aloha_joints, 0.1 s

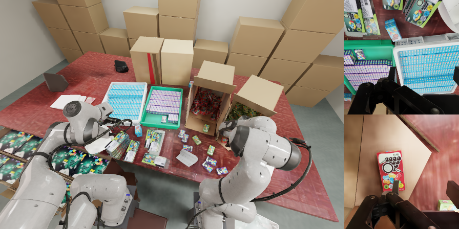R joints -21 11 0 -140 4 153 -95, 457 -488 79, 3 2 -100, -93 37 -2, 74. L joints 3 -62 7 -161 4 127 6, 353 360 394, 47 2 -88, 2 100 3, 88. Camera -114 -45 1078, 64 4 -77, 9 -100 2
[0.051, -1.084, 0.119, -2.811, 0.072, 2.223, 0.113, 1.00, -0.374, 0.189, -0.008, -2.452, 0.073, 2.668, -1.657, 0.84]

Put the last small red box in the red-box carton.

[0.051, -1.084, 0.119, -2.811, 0.072, 2.223, 0.113, 1.00, -0.385, 0.302, -0.024, -2.313, 0.035, 2.630, -1.694, 0.83]
